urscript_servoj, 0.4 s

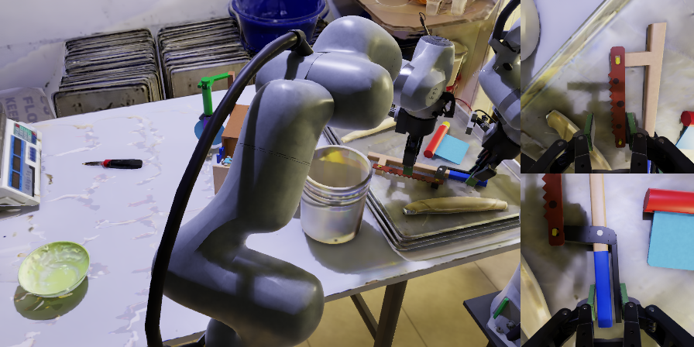R joints 14 11 -36 -151 69 149 -134, 398 -430 46, 26 32 -91, 77 -64 -1, 32. L joints -42 43 -13 -85 12 126 -108, 438 -259 96, 0 1 -100, 77 -64 -1, 44. Camera -482 407 966, 74 -22 -64, -29 -96 -1
servoj([0.2510, 0.1939, -0.6269, -2.6277, 1.2081, 2.5958, -2.3371]) # right
rq_move(162) # right
servoj([-0.7267, 0.7465, -0.2345, -1.4812, 0.2010, 2.1977, -1.8801]) # left
rq_move(127) # left

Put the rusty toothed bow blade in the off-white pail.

servoj([0.2522, 0.1890, -0.6253, -2.6304, 1.2085, 2.5971, -2.3370]) # right
rq_move(254) # right
servoj([-0.7249, 0.7500, -0.2321, -1.4745, 0.1993, 2.1969, -1.8767]) # left
rq_move(128) # left
